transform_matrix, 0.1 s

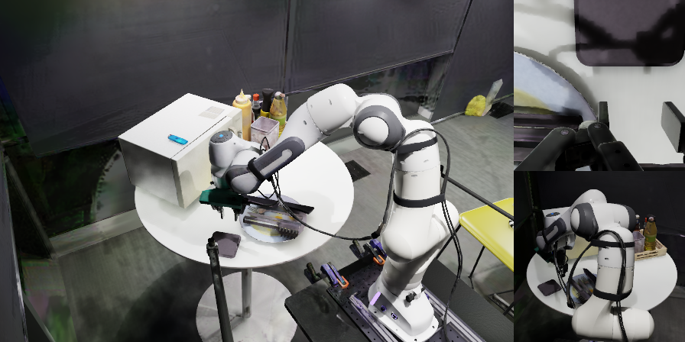R 485 344 69, 0 -1 -100, 68 73 -1, 46. Camera -372 732 1031, 67 -39 -63, -50 -86 0
matrix: -0.734 0.679 -0.005 0.485 0.679 0.734 -0.013 0.344 -0.006 -0.013 -1.000 0.069; gripper: 0.046

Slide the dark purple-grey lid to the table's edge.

matrix: -0.734 0.679 0.001 0.490 0.679 0.734 0.001 0.351 0.000 0.001 -1.000 0.042
